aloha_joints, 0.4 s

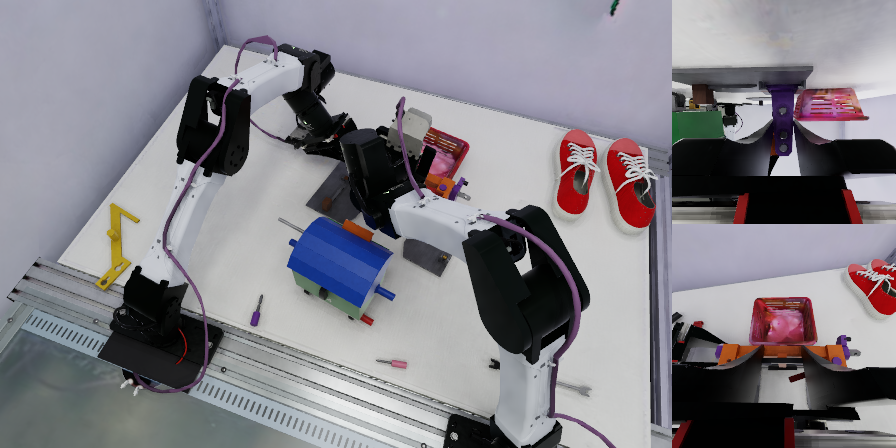R joints 50 115 76 8 59 28, 423 -15 129, 94 -21 -27, -22 -98 0, 59. L joints -9 145 126 -73 40 -86, 452 97 62, -12 -63 -77, 98 -21 1, 31. Camera -153 -67 800, 50 17 -85, 33 -94 1
[-0.148, 2.533, 2.202, -1.274, 0.697, -1.499, 0.35, 0.864, 2.000, 1.323, 0.139, 1.023, 0.480, 0.67]

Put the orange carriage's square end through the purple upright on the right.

[-0.155, 2.530, 2.200, -1.275, 0.698, -1.499, 0.00, 0.864, 2.000, 1.323, 0.139, 1.023, 0.480, 0.27]
